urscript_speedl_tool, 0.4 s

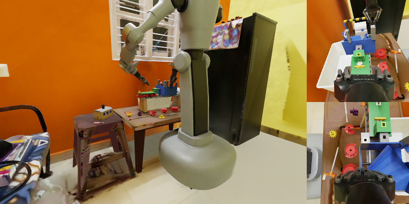R 176 216 1448, -24 96 -15, -52 0 86, 4. L -60 169 1376, 59 64 49, 53 16 -84, 59. Camera 450, 0 25 97, 100 -1 0

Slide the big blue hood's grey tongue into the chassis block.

speedl(in_tool([0.002, -0.005, 0.003, 0.02, -0.02, 0.00]), a=5) # right
rq_move(255) # right
speedl(in_tool([0.000, 0.000, 0.000, 0.00, 0.00, 0.00]), a=5) # left
rq_move(105) # left
